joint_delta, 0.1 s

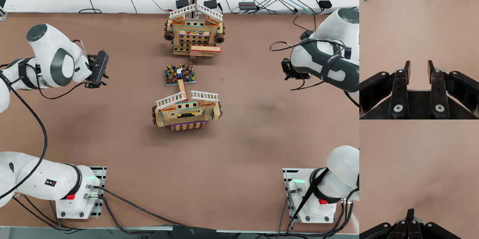R joints -38 -20 52 -143 23 131 33, 435 -401 214, 4 2 -100, -56 -82 -4, 0. L joints -14 -18 3 -154 -17 143 105, 418 399 209, 10 -21 -97, -96 25 -16, 31. Camera -49 58 1044, 33 1 -95, 1 -100 -1

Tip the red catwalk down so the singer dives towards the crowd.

R498472499489516493489499 L500500500500500500500501
